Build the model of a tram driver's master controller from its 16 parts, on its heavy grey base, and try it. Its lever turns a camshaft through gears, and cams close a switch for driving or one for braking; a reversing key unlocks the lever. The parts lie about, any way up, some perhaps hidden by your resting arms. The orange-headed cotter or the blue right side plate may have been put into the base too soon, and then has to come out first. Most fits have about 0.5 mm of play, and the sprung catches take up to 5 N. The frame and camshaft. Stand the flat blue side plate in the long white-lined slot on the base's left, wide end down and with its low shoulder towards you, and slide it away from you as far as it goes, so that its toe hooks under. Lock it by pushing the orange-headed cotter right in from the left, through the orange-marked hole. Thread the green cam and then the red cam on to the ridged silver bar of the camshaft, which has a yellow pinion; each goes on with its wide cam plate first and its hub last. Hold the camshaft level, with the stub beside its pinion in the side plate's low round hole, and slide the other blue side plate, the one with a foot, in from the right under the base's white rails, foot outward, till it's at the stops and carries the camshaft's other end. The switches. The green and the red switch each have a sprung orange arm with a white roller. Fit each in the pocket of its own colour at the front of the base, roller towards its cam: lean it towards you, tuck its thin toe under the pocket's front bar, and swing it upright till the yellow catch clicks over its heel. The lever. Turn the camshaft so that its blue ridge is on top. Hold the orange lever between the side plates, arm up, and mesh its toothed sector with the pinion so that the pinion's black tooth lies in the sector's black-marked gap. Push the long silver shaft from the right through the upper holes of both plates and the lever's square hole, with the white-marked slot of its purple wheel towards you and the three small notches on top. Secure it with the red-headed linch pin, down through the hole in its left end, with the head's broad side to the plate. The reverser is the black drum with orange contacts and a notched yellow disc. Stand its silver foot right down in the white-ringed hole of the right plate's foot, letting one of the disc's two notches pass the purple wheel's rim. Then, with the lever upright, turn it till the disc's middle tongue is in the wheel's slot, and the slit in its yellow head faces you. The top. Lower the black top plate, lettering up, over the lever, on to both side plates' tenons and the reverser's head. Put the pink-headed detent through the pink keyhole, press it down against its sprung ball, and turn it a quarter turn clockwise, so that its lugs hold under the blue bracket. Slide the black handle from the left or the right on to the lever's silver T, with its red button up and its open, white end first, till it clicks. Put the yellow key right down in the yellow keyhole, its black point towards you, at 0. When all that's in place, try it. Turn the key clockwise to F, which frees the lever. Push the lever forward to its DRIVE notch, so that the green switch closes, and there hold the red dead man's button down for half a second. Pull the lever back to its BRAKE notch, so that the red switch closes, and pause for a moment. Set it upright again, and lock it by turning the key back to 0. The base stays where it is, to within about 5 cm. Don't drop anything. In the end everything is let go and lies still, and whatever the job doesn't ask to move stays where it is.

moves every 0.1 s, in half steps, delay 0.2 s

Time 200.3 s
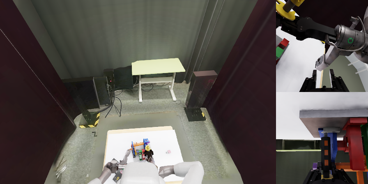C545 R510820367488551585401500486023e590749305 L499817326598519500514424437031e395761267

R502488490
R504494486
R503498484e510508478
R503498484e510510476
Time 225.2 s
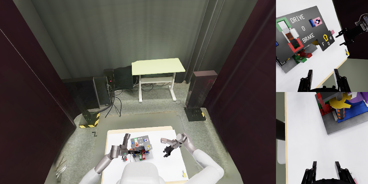C545 R550821354450584479507528596043e609730300 L489789348567571521574439471051e393757278

R555514544529464463500
R550516541528466462500
R544520539526466461500e493484521
R526524526519474471500e491490520
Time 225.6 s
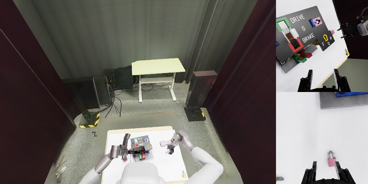C545 R564825363480597489486508599043e608727303 L489789348567571521574439471051e393757278

R513524515513482480500
R503514503507492490500
R496504498
hold
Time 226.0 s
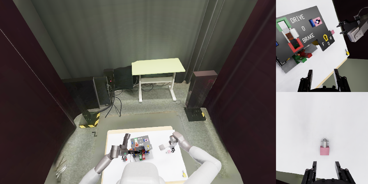C545 R569830368500600500471500596043e607726306 L489789348567571521574439471051e393757278

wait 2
R500522500
R500540500501504503500
R501538492
R501532492
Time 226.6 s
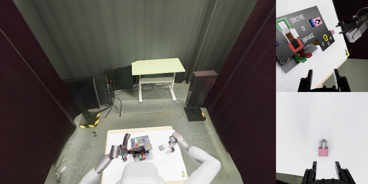C545 R569832369500600502471498596043e606727306 L489789348567571521574439471051e393757278

R500530496
R501530494
R501524494
R500520496
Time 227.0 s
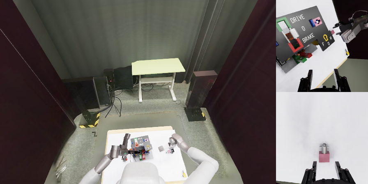C545 R569838368499600502472498596043e604729307 L489789348567571521574439471051e393757278

R502518496
R502518496
R502518496
R500516496
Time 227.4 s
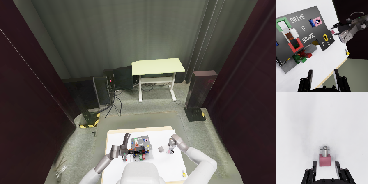C545 R569842368499600502472498596043e603731308 L489789348567571521574439471051e393757278

R502510496498500499460
R502506496498500499460
R502502496498500499470
R502502496500500500473
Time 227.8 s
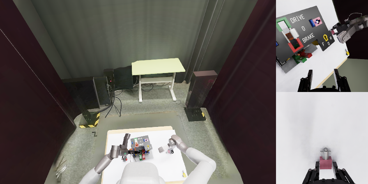C545 R569844368500600501472499596029e602732308 L489789348567571521574439471051e393757278

R501502498500500500473
R502502496500500500473
R502502496
R502502496
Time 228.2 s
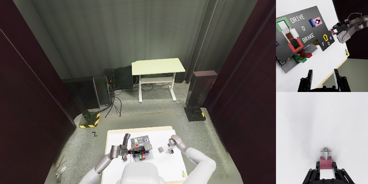C545 R569844368500600501472499596028e602732308 L489789348567571521574439471051e393757278

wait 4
R500484500 L502488516504496502495
R500468500 L504474530509492504495
R499448508 L511458559515488505489
R496434514503502503490 L517452582519486506492e524494556
R476424520504508517490 L520448598521484507488e534494567
R460420526503514528490 L525446603523484508491
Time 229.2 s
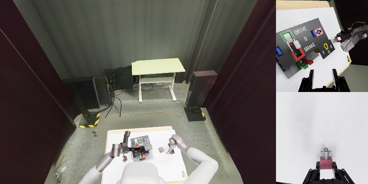C545 R569838366500600500472500596028e604729307 L490783357563571530578443473042e396758283

R441416535503518534490 L535454596522486505493
R426416540503520538490 L540466589520488504500
R415420544503520543490 L535492565514492504500
R416426542501520542490 L531508544509494504500
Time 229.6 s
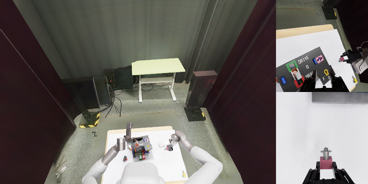C545 R560824369480598500483496598028e608726304 L495774377555568548583452473031e404757295

R414432541502522540490 L518512519
R411434540502522540490 L509504504
R407438538500520541490
R407440538499520543490
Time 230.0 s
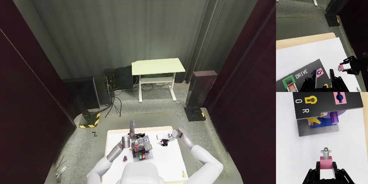C545 R543810377453588506500493600028e608726304 L500774385552566554585455474031e410757299

R407442538501522544490
R410442537501522544490
R411446533501520544490
R416450533501520542490e475548493
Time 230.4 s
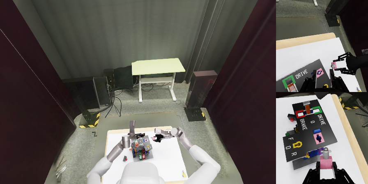C545 R524798384430570514517497598028e605731304 L499774385552567554585455474031e410757299

R440466522500518535490e479542489
R459476515498514530490
R482488507498508514490
R492492508
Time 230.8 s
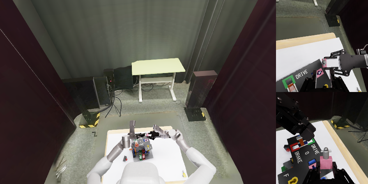C545 R510790389416549524530504595028e602738303 L499774385552567554585455474031e411757299

R498492506
R498490506
R498490506
R498490506
R498494504
R498494504
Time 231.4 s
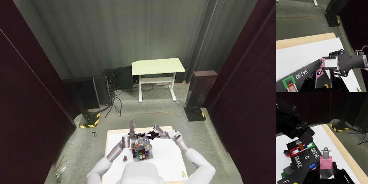C545 R509790389415546526532506594028e601739302 L499774385552566554585455474031e411757299

R499496502
hold
hold
hold
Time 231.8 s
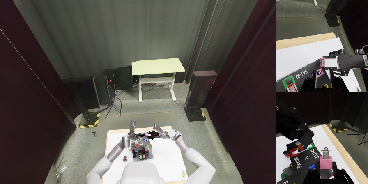C545 R508789390415546526532506594028e601739302 L499774385552566554585455474031e411757299

L510516511499500497500
L520528520498500495500
L514528513
L512522512
L513518515
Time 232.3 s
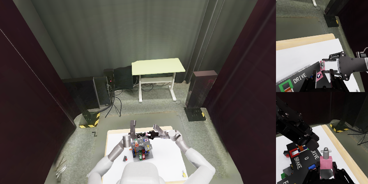C545 R508789390415546526532506594028e601739302 L502777387553566554584453474031e412758300

L515518511498502499500
L511516509
L508512508
L508512506
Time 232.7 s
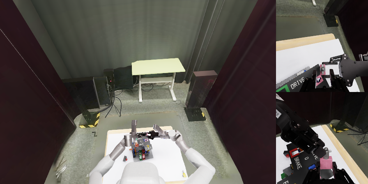C545 R508789390415546526532506595028e601739302 L504781390554565553584452474031e414757301

L508510506
L508512506
L508510506
L506506502500500500470
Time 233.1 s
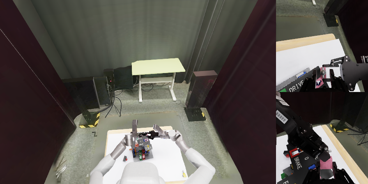C545 R508789390415546526532506595028e601739302 L506783391554566553584452474031e415757302

L502502501500500500470
L500502500500500500482
L501502498500500500488
L501502498500500500488
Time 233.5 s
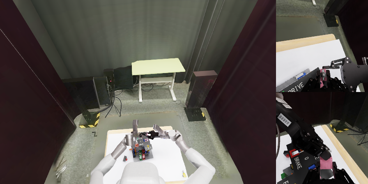C545 R508789390415546526532505595028e601739302 L506784392554566553584452474013e416757302

L501502498500500500488
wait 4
R498500499500500500514
R498500499500500500508
R500500500500500500507
hold
hold
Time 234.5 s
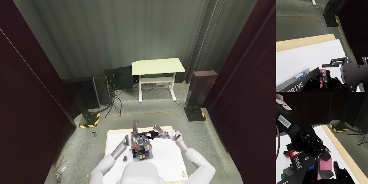C545 R508789390415546526532505595036e601739302 L507784392554565553584452474013e416757302

hold
R512494497
R525488493
R540482489
R546478485
R552476481503498503500
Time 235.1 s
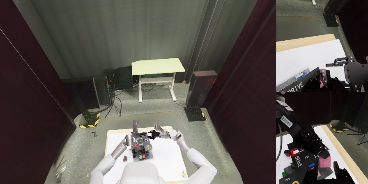C545 R511787389415546526532505595036e603737301 L507784392554565553584452474013e416757302

R552474477506496507500
R544482454514490519500 L501492494509510500490
R533486434521484531500 L501486487518522499490
R529512414524484535500 L500492465530536502490
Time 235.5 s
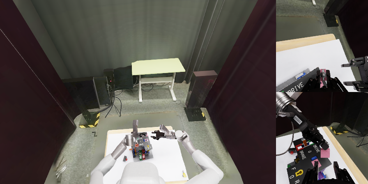C545 R520780385412539526529503596036e609734295 L507783392555565553583452472013e415757302

R523524407529486534500 L499494447539546502490
R519540397531490529494 L499500432541552500490
R517548396533494525494 L498506429540552502490
R506550402529498519500e485544450 L499506428542552503490
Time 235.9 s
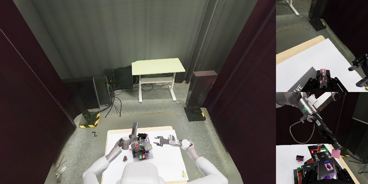C545 R525779368403511520519486597035e611736287 L508780385570551550570462440013e402753299

R494552413525500513500e479548447 L499506428543552501490
R479534443518502508500 L497508427541552500490
R469524471512504503500 L495510430540552502490
R478504490507502503500 L496508435540552502490
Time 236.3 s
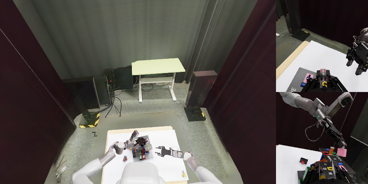C545 R525788351402495519519467593031e609743278 L509779370587537533541486410013e390746295

R490500493 L497508436541552500490e496494500
Re490514487 L498508440541550500490e502500505
Re489516484 L498508445539548500490
L501504463531538498490
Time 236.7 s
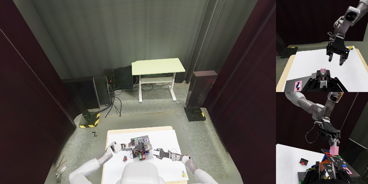C545 R522789348402493519520463591031e607747276 L509780355595531508503516401013e387743295

L500504480524528500490
L501502492513514501490
hold
hold
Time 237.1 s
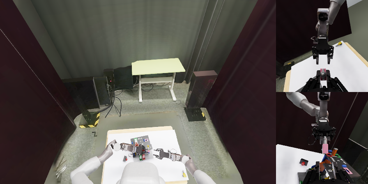C545 R522789348402492520521464591031e606748275 L508781348595531491480536409013e388742297

hold
hold
hold
hold
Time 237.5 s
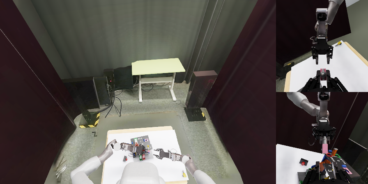C545 R522789348402492519521464591031e605748274 L508781348595531491479536409013e388742298

R479496504
R462494507
R465490505
R472492505
R474492509e481520494
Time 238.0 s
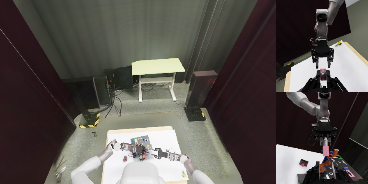C545 R518789349402493519521464591031e604750274 L509781348595531490479536409013e389742298

R473492506e480522491
R480494506
R483496504
R485494504
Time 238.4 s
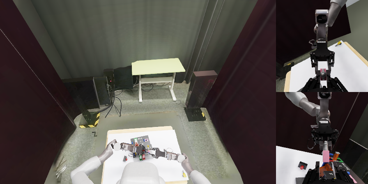C545 R513788350402493519521464591031e601753273 L509781348595531490479536409013e389742298

R485494504
R485494504
R487494505e485514495
R491494505501500503470e487512494
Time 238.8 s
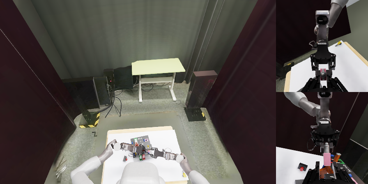C545 R510788350402493519521464591031e600754273 L509781348595531490479536409013e389742298

R497496503501500503470
R500500500500500500482
R502500501500500500486
R502500501500500500486
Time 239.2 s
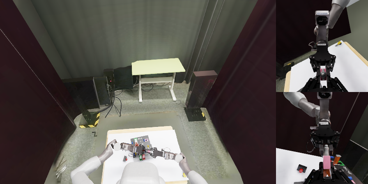C545 R508788351402492519521464591015e598756273 L509781348595531491479536409013e389742298

R502498501500500500486
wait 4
L499500502500500500514
L499500502500500500508
L499500502500500500506
hold
hold
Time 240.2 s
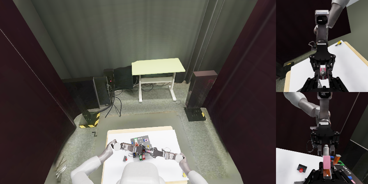C545 R508788351402492519521464591015e598756273 L508781348594531490479536409022e389742298

hold
L489494500
L476490500
L459486504
L452484505
L441482511500498504500
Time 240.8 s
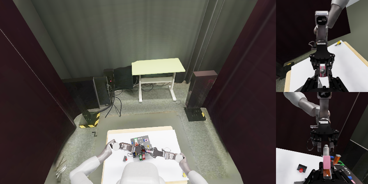C545 R508788351402492519521464591015e598756273 L505780348595531490479536409021e387741297

L433482514499496506500
R498496504504502486490e507496483 L423500536495486515500
R499494508507506473490e521482476 L420520554491480525500
R502486512511508464490 L420536563487476529500
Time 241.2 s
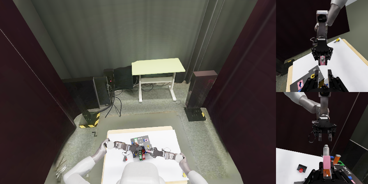C545 R508788351402494519520463591015e599755272 L493777350594534492480534408021e381736293

R502490512513508455490 L423546567485472529500
R501486518525510452490 L421558555482470527500
R498486519534512452490 L422566544480470526500
R498488521542510453490 L430576531479470524500
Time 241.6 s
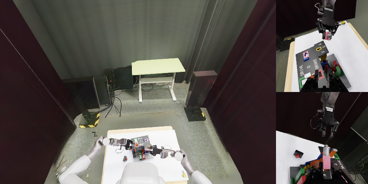C545 R508786355406519527514450585015e604750269 L477785363585552504491522403021e378731292

R496488520546508455490 L437580520479472519500
R495488522551506459490 L457572508484480513500e507520494
R494488519554504462490 L478562501488486508500e511524496
R495494517559500465490 L496534498495494502500
